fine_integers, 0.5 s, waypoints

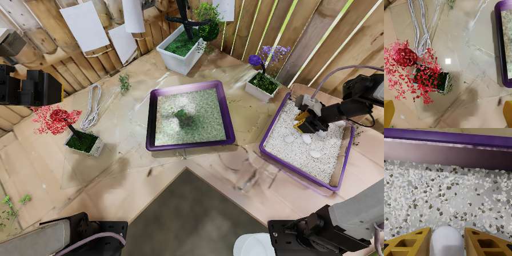R 355 -389 42, 20 47 -86, 88 -46 -5, 28. L 272 348 307, 46 -2 -89, -3 -100 0, 94. Camera 48 15 560, 49 0 -87, 0 -100 0
35547,-38903,4208,-23754,-14156,-6039,2829,27216,34771,30720,30384,-488,7457,9400

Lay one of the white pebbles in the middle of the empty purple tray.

36070,-40159,10538,-23931,-14461,-6342,0,27217,34771,30725,30384,-489,7460,9400
